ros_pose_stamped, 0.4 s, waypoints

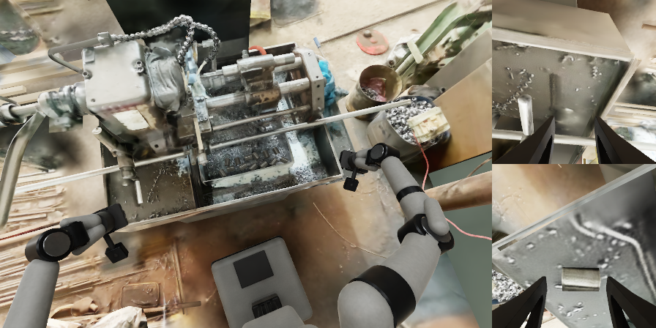R 377 -498 -1, 11 -8 -99, 58 81 0, 51. L 451 314 213, 28 2 -96, -5 100 0, 34. Camera 256 -22 986, 26 -10 -96, -35 -94 0
right_pose: {position: {x: 0.3768, y: -0.4980, z: -0.0006}, orientation: {x: 0.304, y: 0.950, z: -0.020, w: 0.063}}
right_gripper: {position: 0.0513}
left_pose: {position: {x: 0.4508, y: 0.3136, z: 0.2135}, orientation: {x: -0.026, y: 0.989, z: 0.005, w: 0.142}}
left_gripper: {position: 0.0337}

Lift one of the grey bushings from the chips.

right_pose: {position: {x: 0.3769, y: -0.4899, z: 0.1045}, orientation: {x: 0.303, y: 0.950, z: -0.024, w: 0.071}}
right_gripper: {position: 0.0521}
left_pose: {position: {x: 0.4507, y: 0.3135, z: 0.2136}, orientation: {x: -0.026, y: 0.990, z: 0.005, w: 0.142}}
left_gripper: {position: 0.0343}
